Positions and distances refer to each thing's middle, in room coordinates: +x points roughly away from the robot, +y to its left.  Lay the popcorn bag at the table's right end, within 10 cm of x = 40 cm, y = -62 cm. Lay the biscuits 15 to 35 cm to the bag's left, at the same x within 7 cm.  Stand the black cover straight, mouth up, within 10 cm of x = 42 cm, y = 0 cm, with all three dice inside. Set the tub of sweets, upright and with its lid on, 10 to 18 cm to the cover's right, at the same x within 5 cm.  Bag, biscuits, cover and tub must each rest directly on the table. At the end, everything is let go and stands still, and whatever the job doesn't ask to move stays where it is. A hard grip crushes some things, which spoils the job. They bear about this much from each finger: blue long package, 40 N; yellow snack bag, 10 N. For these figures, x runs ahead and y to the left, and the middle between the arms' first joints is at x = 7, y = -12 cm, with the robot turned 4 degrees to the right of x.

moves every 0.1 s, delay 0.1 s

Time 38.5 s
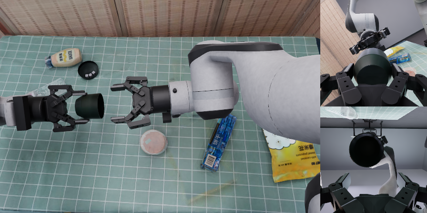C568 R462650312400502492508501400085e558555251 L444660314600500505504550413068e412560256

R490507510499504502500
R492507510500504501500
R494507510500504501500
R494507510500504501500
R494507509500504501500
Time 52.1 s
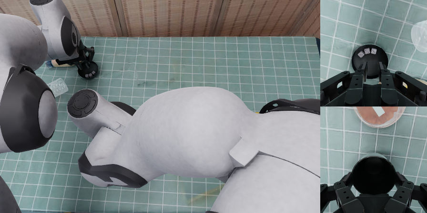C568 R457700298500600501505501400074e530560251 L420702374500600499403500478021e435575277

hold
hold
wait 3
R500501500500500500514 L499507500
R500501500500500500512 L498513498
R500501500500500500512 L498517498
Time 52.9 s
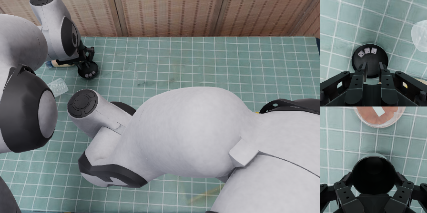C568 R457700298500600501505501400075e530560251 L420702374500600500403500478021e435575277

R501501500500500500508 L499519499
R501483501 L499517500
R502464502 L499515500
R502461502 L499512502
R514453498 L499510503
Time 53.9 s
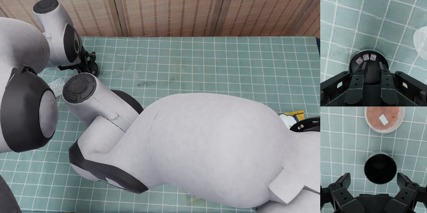C568 R459686302499600502504502400085e535555243 L420706372500600500402500478021e435575277

R557474483498499498500 L499506505
R550478484 L499504505
R552476485 L500502505
R552475484 L500502504
R556474484 L501502502
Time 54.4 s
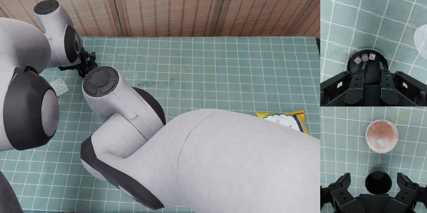C568 R472680302499600502505502400085e541550232 L419708373499600500403499478021e435576278

R549477485 L502501501
R551476485 L502499500
R552476484 L501497500
R553476484 L501496499
R548479484 L500497499
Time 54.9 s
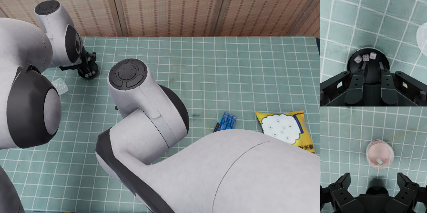C568 R487674302501600502505502400085e546548222 L420709373500600500402500478021e435577279

R542481483 L500497498
R536483482 L500498497
R532485482 L500498497
R528487483 L500498497
R525488483 L501498498
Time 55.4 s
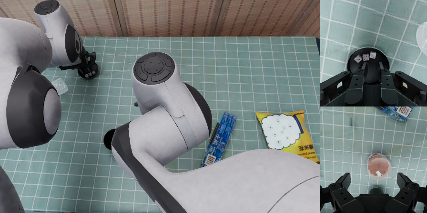C568 R498669302501600502505502400085e549547213 L420709374500600500402500478021e435577279

R522490483 L501497498
R520491483 L500497498
R519491483498500502500 L500497499
R519491483498500502500 L500497499
R518491483498500502500 L500498499
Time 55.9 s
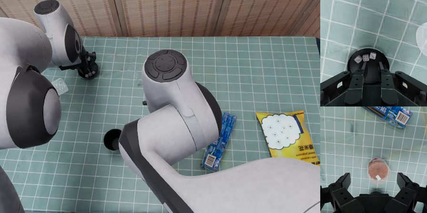C568 R503667303502600502505502400085e550547210 L420708373500600500402500478021e435577279

R515492483
R512493482
R510494482498500502500
R510495482497500502500
R509495483497500502500
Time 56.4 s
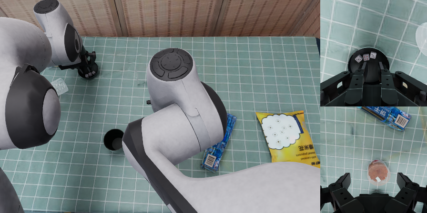C568 R505666302502600502505502400085e551547207 L420708373500600500402500478021e435577279

R509495483
R508494487
R505493492
R502493496
R500495499
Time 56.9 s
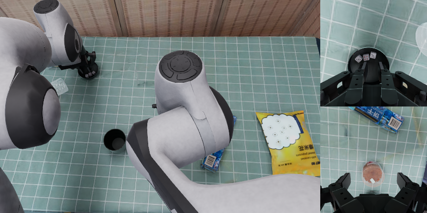C568 R507666298500600499505499400085e552547204 L420708373500600500402500478021e435577279

R498498501
R498500501
R498502502
R498502502
R499502502
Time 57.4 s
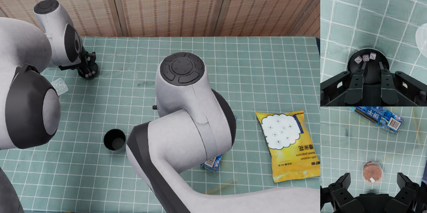C568 R507665298500600500505500400085e552548201 L420708373500600499402500478021e435577279

R498502502
R498502502
R498502502
R498502502
R498502502
R498501502
R498501502
R498499503
R498499503
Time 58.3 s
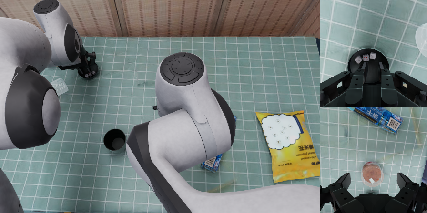C568 R507665298500600499505499400085e552548202 L420708373500600500402500478021e435577279

R498499502
hold
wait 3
L501500498
L501499496
L501499494
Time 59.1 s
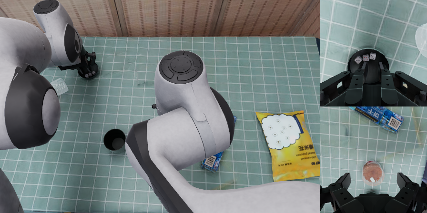C568 R507665298500600500505500400085e552547203 L420708373500600499402500478021e435577279

L502499493
L503500493
L503501493
L503501495
L503501497
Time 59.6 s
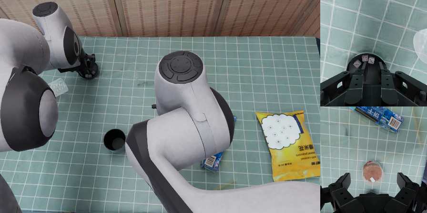C568 R507665298500600500505500400085e552547203 L420708370500600499403500478021e435575278

L503501499
L504500501
L503500501
L502500501
hold
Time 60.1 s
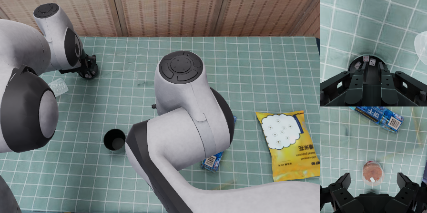C568 R507665298500600500505500400085e552547203 L421708370500600500402500478021e435575277

hold
hold
hold
L499500500500500500479
L499500500500500500479
L499500500500500500481
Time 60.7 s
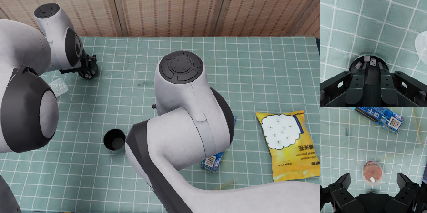C568 R507665298500600500505500400085e552547203 L421708370500600500402500478014e435575277

L499501500500500500490
L499501500500500500490
L500501500500500500490
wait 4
L500490500
L501480500
L505459493
L508440484
L516433465
